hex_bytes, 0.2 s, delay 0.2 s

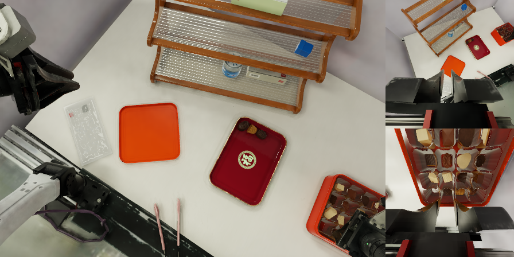R 405 697 -97, 16 94 30, 87 1 -49, 36. L -210 390 199, 73 48 49, 56 -1 -83, 20. Camera 762, 1 96 27, 100 -1 0

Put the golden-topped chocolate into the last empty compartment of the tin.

93E5E77FB8CD8095FF95A800800800800800800C54
